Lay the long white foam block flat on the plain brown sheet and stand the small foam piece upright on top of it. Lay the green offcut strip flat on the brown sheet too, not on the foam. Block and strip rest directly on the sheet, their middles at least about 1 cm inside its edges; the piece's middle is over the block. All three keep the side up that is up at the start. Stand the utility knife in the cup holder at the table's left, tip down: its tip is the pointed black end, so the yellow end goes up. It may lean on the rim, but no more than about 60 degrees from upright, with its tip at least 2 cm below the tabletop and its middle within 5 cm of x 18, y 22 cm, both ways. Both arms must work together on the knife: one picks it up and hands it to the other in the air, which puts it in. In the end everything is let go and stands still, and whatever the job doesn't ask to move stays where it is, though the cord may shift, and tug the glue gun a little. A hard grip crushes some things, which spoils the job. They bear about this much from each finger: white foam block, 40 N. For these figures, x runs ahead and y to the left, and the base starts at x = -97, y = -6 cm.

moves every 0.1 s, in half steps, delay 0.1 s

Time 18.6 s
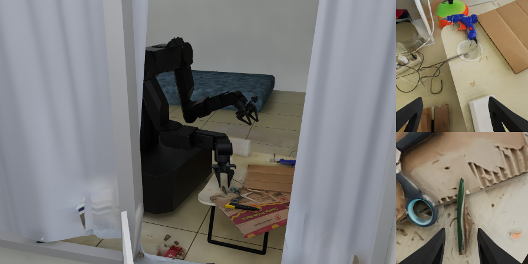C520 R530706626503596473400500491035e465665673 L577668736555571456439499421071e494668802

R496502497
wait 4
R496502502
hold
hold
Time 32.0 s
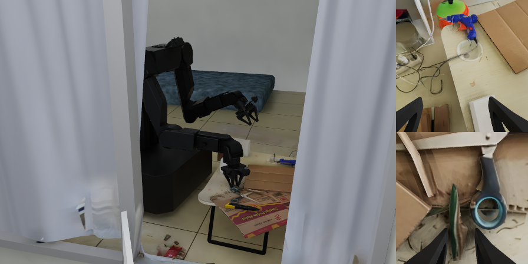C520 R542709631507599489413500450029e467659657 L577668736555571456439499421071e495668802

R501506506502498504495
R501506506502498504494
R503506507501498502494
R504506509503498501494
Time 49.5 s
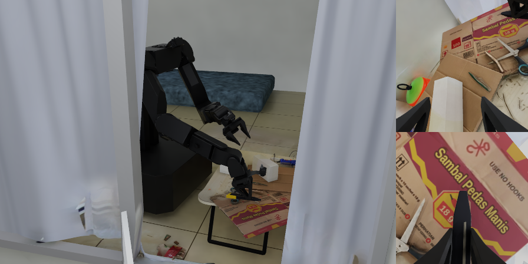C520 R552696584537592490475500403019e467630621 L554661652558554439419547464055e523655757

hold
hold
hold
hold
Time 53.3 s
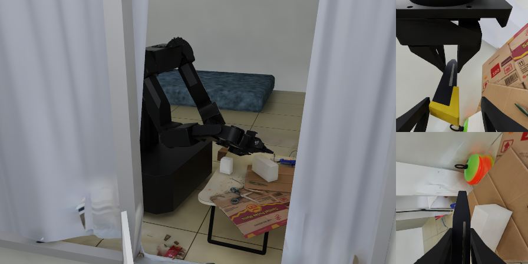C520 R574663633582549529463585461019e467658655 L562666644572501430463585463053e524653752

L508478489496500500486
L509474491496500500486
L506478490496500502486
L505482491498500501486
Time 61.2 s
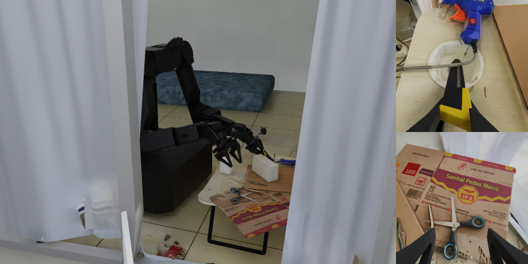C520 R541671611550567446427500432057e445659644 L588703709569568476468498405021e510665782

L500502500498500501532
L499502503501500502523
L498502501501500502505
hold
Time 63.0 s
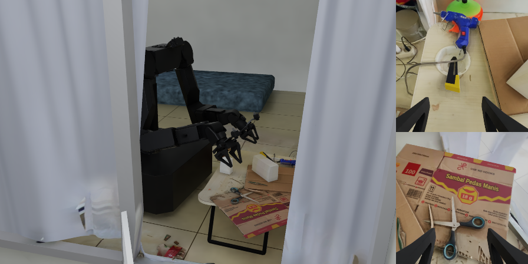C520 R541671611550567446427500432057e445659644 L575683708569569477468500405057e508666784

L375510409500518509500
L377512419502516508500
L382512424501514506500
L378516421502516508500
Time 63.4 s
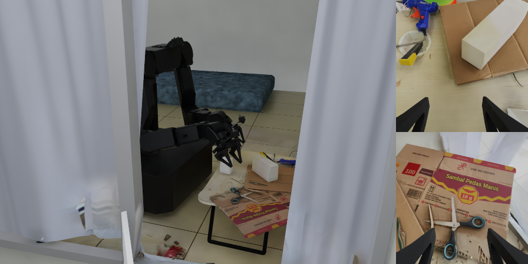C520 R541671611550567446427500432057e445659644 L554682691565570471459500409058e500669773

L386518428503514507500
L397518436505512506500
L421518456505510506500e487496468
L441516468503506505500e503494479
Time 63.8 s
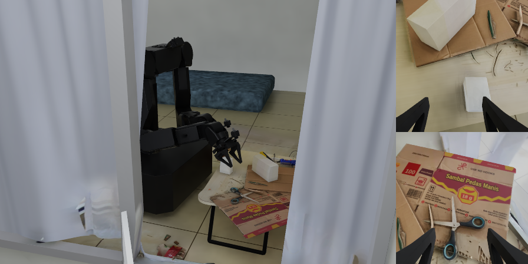C520 R541671611550567446427500432057e445659644 L535682677560573466452499412058e492669763

L472512487503506501500
L494504496
hold
hold
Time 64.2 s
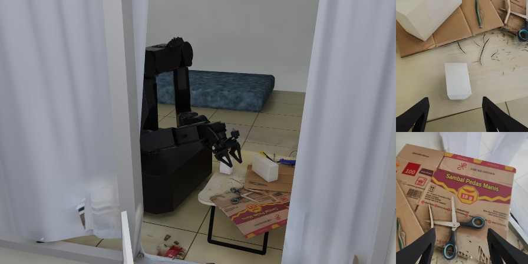C520 R541671611550567446427500432057e445659644 L529684674558574466450499413058e492669761

hold
L500516496501496497507
L503532492497492495507
L506548490502494499500
L510546489e518492487
L520544491e530490488
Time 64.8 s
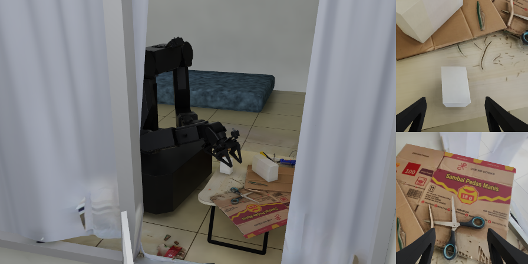C520 R541671611550567446427500432057e445659644 L531690672560572467453499412064e491669759

L536530487502500495500
L531532494
L519536498
L516522501503498501492e520494495
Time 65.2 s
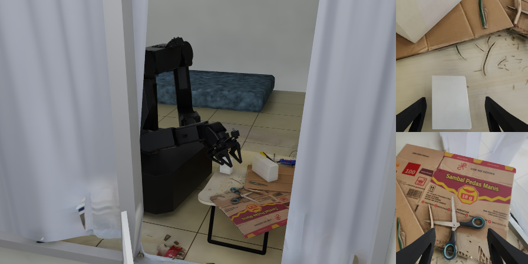C520 R541671611550567446427500432057e445659644 L535696670561572467453499412064e495667757

L509506500502498499492e518494496
L505494497500502496485
L499502503502500499485
L498504505502500499485
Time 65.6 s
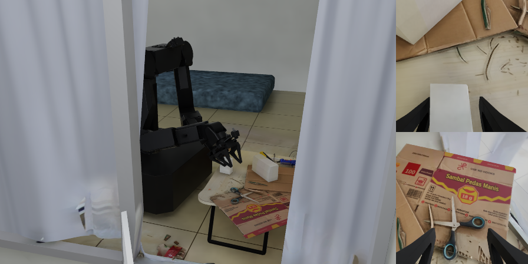C520 R541671611550567446427500432057e445659644 L537697669561572467453499411046e497666756

L497504504500500500485
L498504505502500499485
L498504505503500501487
L500502504500500500493
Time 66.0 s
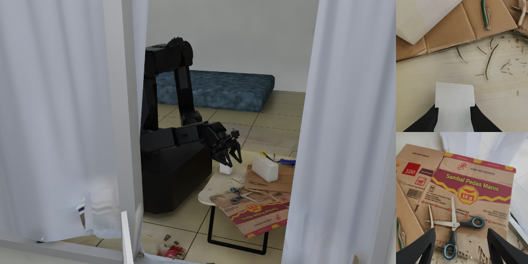C520 R541671611550567446427500432057e445659644 L537697669561572467453499412024e497666756

L502502504500500500495
L501502502500500500495
L500500500500500500495
L498476501501500502505
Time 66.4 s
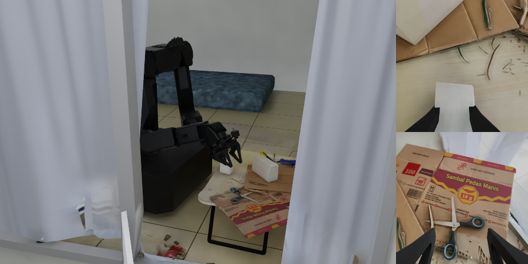C520 R541671611550567446427500432057e445659644 L537697669562572467453500412023e498666756

L497452499
L504434494
L510426489493500495500
L509448491493500495500e534486493
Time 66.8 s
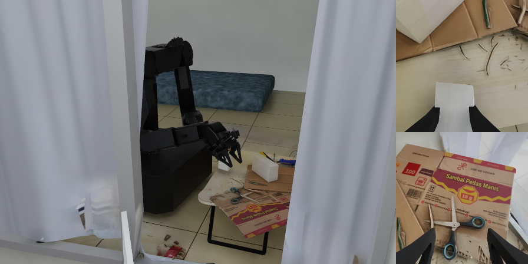C520 R541671611550567446427500432057e445659644 L536691670560574470454501411022e500666756

L505476491e527490496
L505490496
L503494496
L503494496
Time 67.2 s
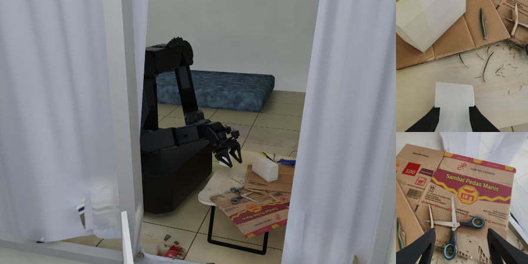C520 R541671611550567446427500432057e445659644 L536687670561572468454500411022e503664756

L501494497
L501494497
L503494496
L502496499
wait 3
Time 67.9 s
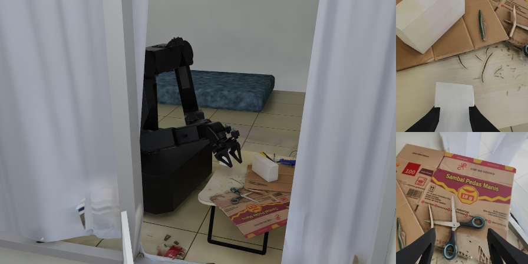C520 R541671611550567446427500432057e445659644 L537686669561572468454500411022e504664756

hold
L510482498500506500500
L520464495500510500500
L550428489498518496500
L567408483499526498500
L606420481496528495500e607446520
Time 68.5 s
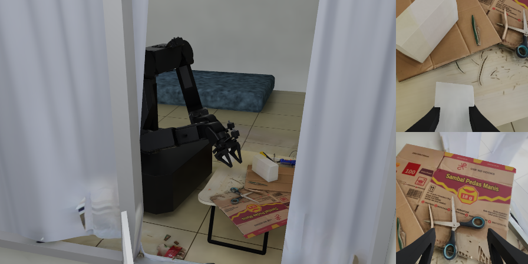C520 R541671611550567446427500432057e445659644 L541679668555574462443500418022e512661757

L628446476494530496500
L645478488499526494500
L649504491503524496500
L633516494506518499500
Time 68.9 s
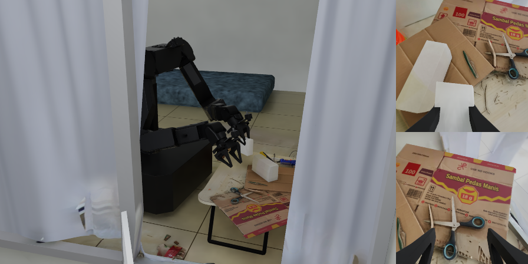C520 R541671611550567446427500432057e445659644 L562669660543571444422498437022e532650761

L622514500506512499500
L580526500503508501500
L553538508504500500500
L522540509504498505500
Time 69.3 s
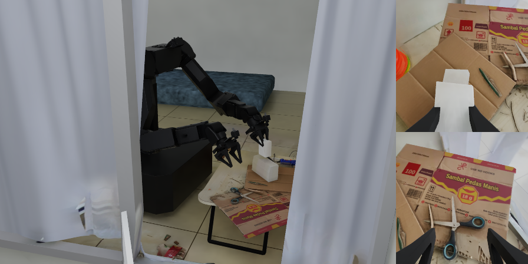C520 R541671611550567446427500432057e445659644 L580670658538570440415501447022e541641761

L509534509503498505500
L501526502
L502522504
L499518503
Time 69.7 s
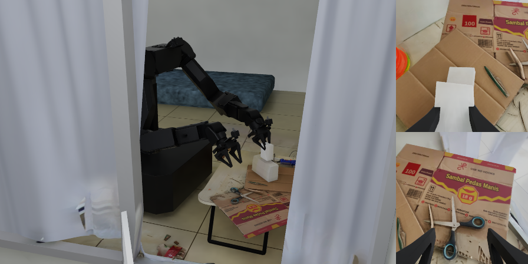C520 R541671611550567446427500432057e445659644 L582674658538571441415501447022e542640761

L496514502
L496512502
L496512502
L496512500501498502540
L496512500501498502540
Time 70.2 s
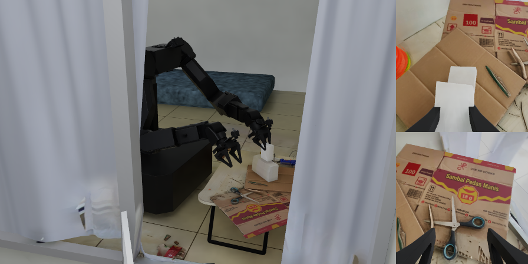C520 R541671611550567446427500432057e445659644 L583674659538571441415501447028e542640761

L496512502501498502530
L497510504501498502511
L499504503
L500500500
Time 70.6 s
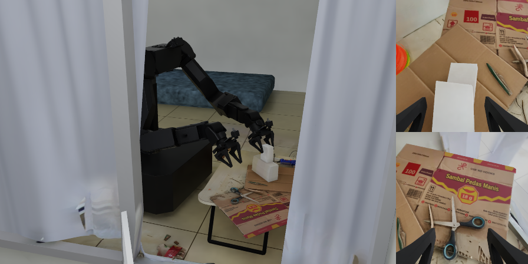C520 R541671611550567446427500432057e445659644 L582676659537572442416500446063e541641762

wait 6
L492488511496500497500
L484476521494500496500
L463458542485504492500
L463446571479502484500
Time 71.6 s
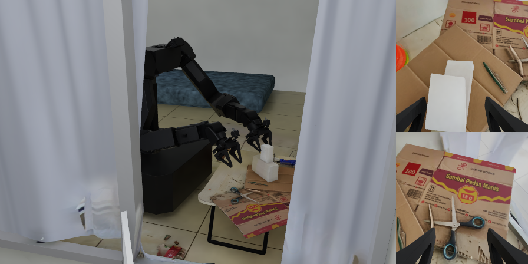C520 R541671611550567446427500432057e445659644 L579674661539570440416499446064e539644766

L456456583473502480500
L447468579469504482500
L452478558476504487500
L470482543484502490500
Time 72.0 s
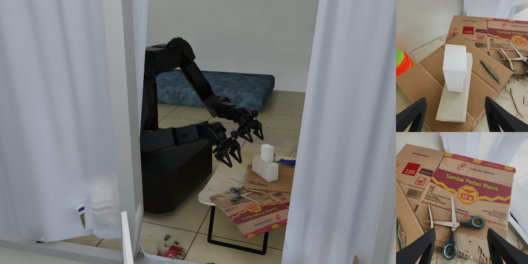C520 R541671611550567446427500432057e444659644 L571669676546553429416499446064e533652784

L489480519492500493500
L499482507
L502490504
L501492502
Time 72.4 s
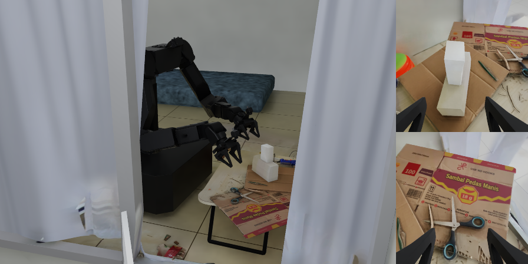C520 R541671611550567446427500432057e445659644 L569667679548548426416500446064e529654790

L501492502
L501492502
L504494503
L504496503
L504496503
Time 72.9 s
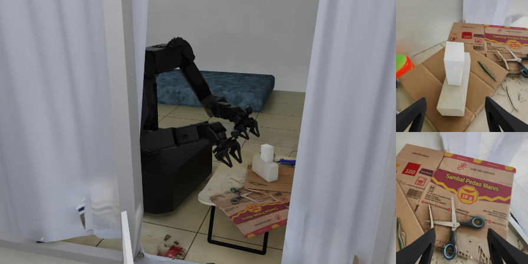C520 R541671611550567446427500432057e445659644 L569667680548547426416500446064e529654790

hold
hold
hold
hold
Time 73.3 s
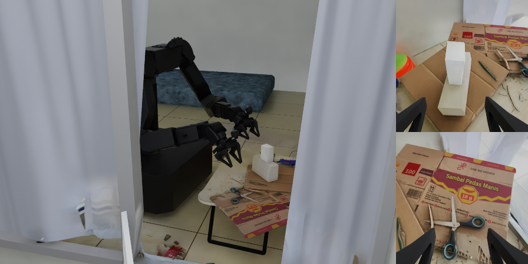C520 R541671611550567446427500432057e445659644 L569667680548547426416500446064e530654790

hold
hold
hold
hold
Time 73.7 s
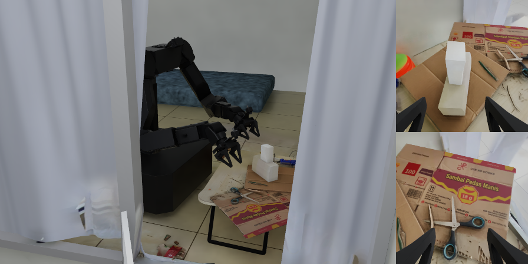C520 R541671611550567446427500432057e445659644 L569667680548547426416500446064e530654790

hold
hold
hold
hold
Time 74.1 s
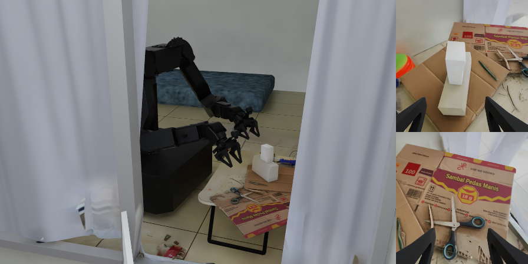C520 R541671611550567446427500432057e445659644 L569667680548547426416500446064e530653790

done
